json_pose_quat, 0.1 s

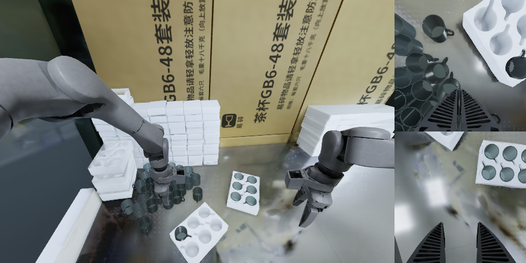R 389 -359 182, 1 0 -100, 98 -21 1, 74. L 499 175 76, 0 0 -100, -99 -12 0, 5. Base. Camera 51 24 778, 84 1 -55, 1 -100 0
{"right": {"position": [0.389, -0.359, 0.182], "rotation": [0.003, 0.778, 0.629, 0.002], "gripper": 0.074}, "left": {"position": [0.499, 0.175, 0.076], "rotation": [0.000, 0.748, -0.663, -0.003], "gripper": 0.005}, "base": [0.000, 0.000, 0.000]}

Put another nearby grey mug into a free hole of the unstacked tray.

{"right": {"rotation": [0.002, 0.778, 0.628, 0.001]}, "left": {"position": [0.499, 0.176, 0.083], "rotation": [0.000, 0.748, -0.663, -0.002], "gripper": 0.000}}
